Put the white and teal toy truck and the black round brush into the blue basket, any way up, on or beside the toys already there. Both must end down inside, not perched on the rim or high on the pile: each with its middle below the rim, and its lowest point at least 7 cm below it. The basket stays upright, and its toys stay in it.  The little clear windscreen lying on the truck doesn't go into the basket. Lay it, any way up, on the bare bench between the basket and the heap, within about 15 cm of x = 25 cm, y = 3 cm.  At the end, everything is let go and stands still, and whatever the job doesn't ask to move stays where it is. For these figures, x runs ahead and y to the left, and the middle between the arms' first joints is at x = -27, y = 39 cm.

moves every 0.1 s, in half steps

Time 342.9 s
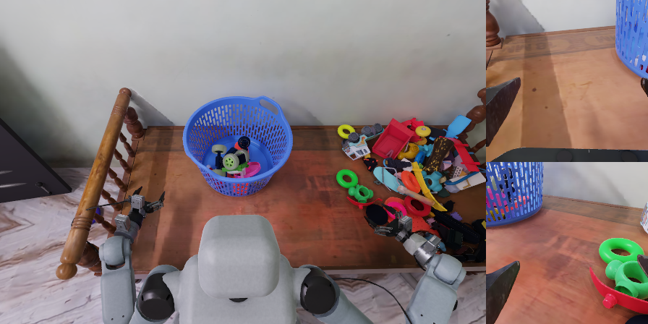C557 R640750354449526582585498553102e620733227 L411754379518526595598498482101e413766225

R514512502489496491500
R529524502477492481500
R537526505473492477500
R539528503473492479500e544424531
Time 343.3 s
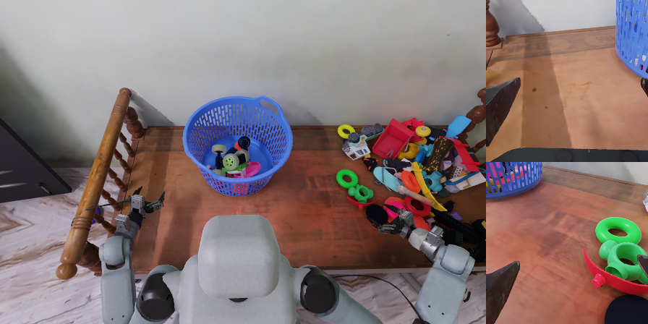C557 R645754355450544574581496558102e626725231 L411754379518526595598498482101e413766225

R539530503473492479500e543420535
R538532501473492477500
R538532499473492477500
R539526503473492479500
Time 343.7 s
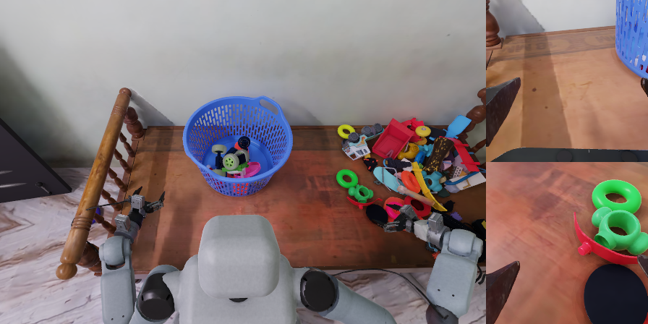C557 R652760356454565560577495564102e634713239 L411754379518526595598498482101e413766225

R539526505473492479500e529444553
R539526503473492477500e525446553
R540532501471492477500
R537528503473492479500
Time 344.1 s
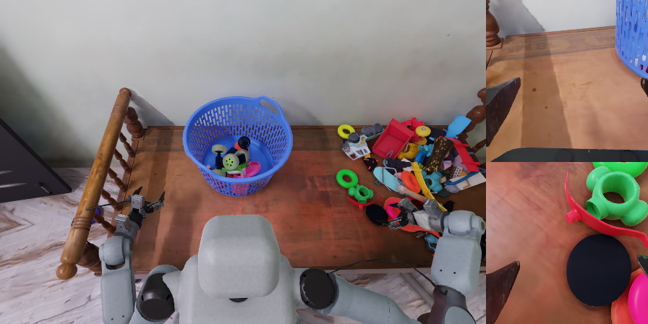C557 R660765357463582543572496570102e638705250 L411754379518526595598498482101e413766225

R535524504475492481500
R529518502480494482500
R525516503484496486500
R512508500491498493500e505486522
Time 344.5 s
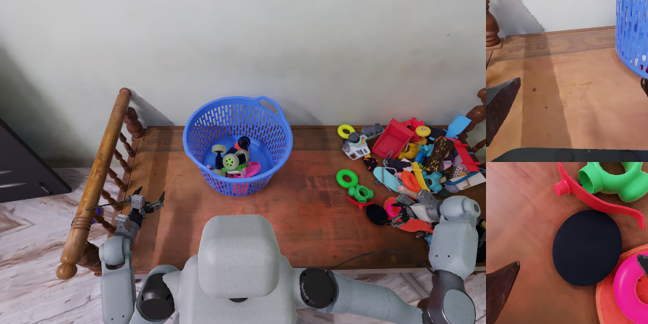C557 R665769358471591530568498573102e641702259 L411754379518526595598498482101e413766225

R510508501491498495500
R514510500491498493500
R512510502491496493500
R512508500491498493500
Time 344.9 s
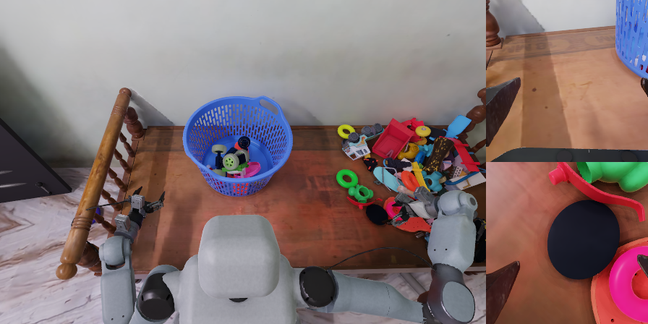C557 R667770358474594525567499574102e641701263 L411754379518526595598498482101e413766225

R512508500491498493500
R510508501491498493500
R506504501
hold
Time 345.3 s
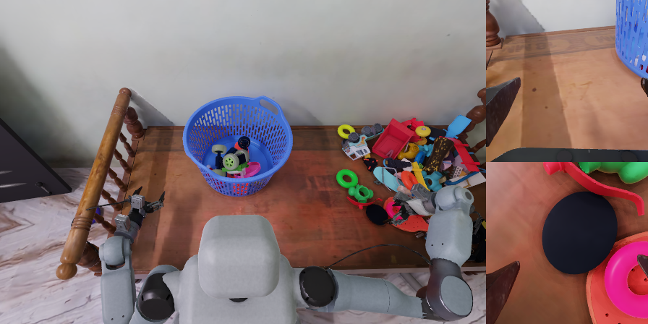C557 R669771359478596519566500576102e642701266 L411754379518526595598498482101e413766225

hold
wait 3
R493526511500504500500
R486546520500508502500
R482550516498506502500
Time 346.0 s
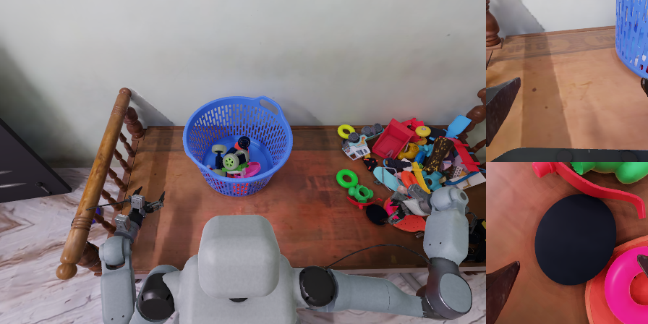C557 R668777361479596521569500573102e642700267 L411754379518526595598498482101e413766225

R487540512
R489534507500502500500
R489530505
R490524503
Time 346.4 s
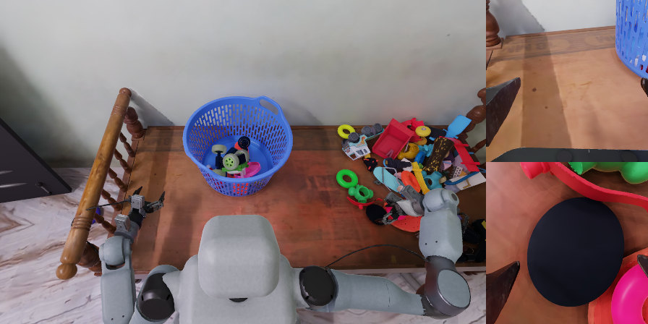C557 R666783363479596521570500571102e642700268 L411754379518526595598498482101e413766225

R492520503
R492518503
R494516503
R492516503
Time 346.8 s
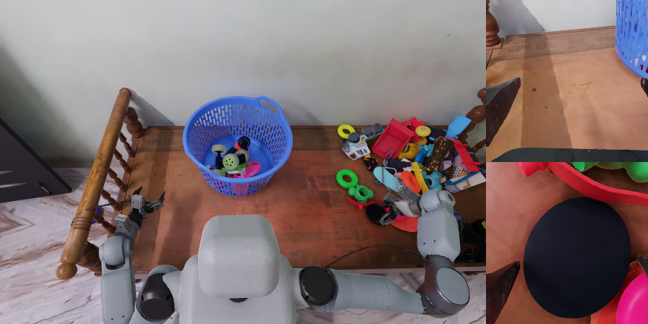C557 R666786364479596521570500571102e642700269 L411754379518526595598498482101e413766225

R492516503
R494514501
R494508501500500500460
R496504501500500500460
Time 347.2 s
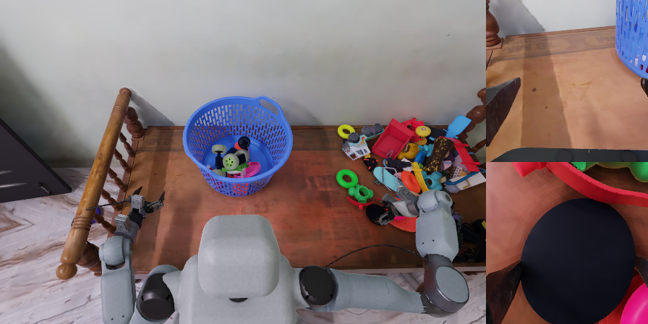C557 R665788364479596521570500571094e642700270 L411754379518526595598498482101e413766225

R496502501500500500460
R498502500500500500460
R498502498500500500460
R498502498500500500460
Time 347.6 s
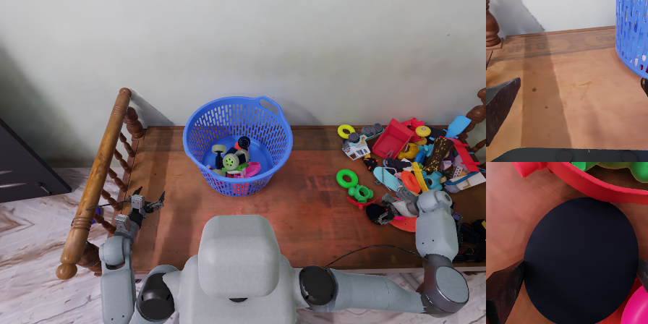C557 R665788364480596521570499571089e642700269 L411754379518526595598498482101e413766225

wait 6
R499500496
R499500492
R499492494
R501484496
R502464502
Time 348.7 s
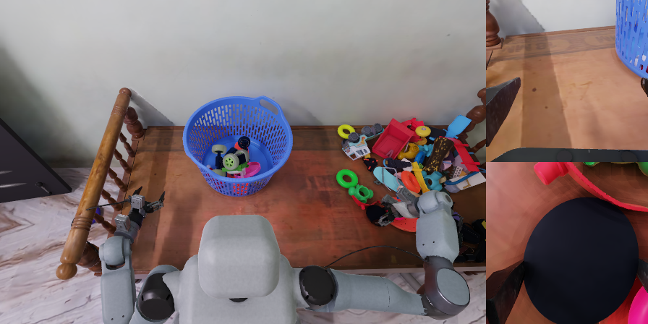C557 R665786362479596520570501571089e642700267 L411754379518526595598498482101e413766225

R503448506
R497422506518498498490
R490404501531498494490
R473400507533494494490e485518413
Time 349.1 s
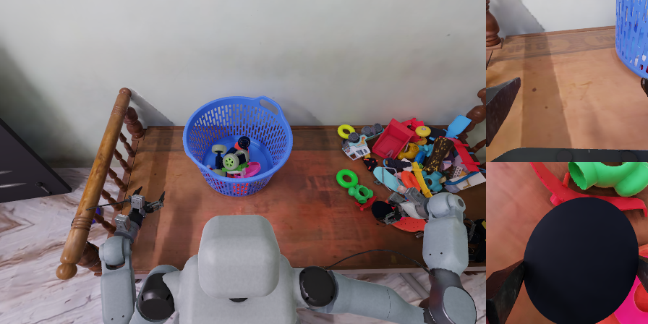C557 R664772361482593532570490571089e640701258 L411754379518526595598498482101e413766225

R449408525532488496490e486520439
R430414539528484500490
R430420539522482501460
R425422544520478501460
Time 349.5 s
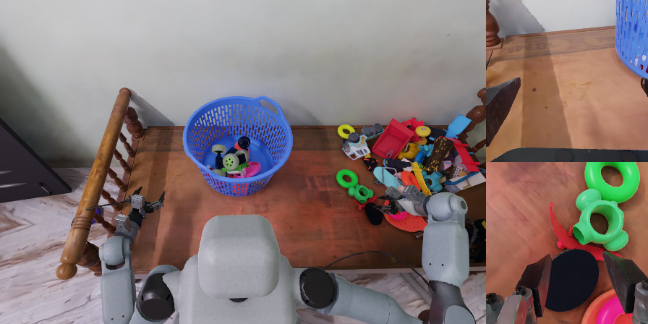C557 R651756367477586545562478575042e639704251 L411754379518526595598498482101e413766225

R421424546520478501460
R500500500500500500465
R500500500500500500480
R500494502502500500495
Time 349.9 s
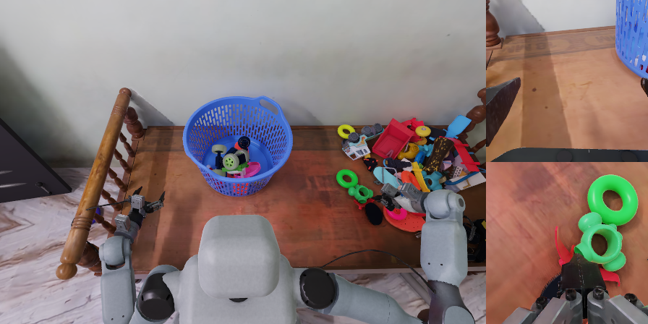C557 R646753370474585546559476577000e639704251 L411754379518526595598498482101e413766225

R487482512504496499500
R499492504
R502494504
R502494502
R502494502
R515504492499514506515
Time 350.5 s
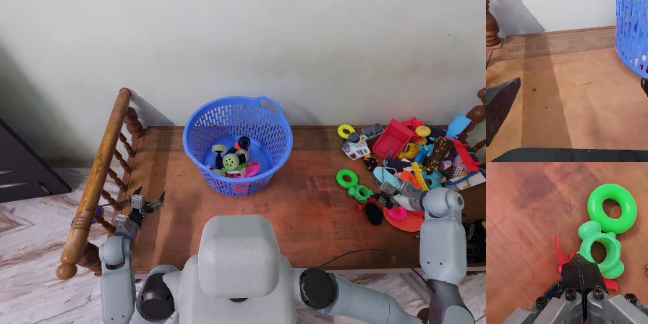C557 R645752370474584547558475578000e639704251 L411754379518526595598498482101e413766225

R526516483498528514515
R531524474496534517527
R531526474494532517518
R527522476496532517526
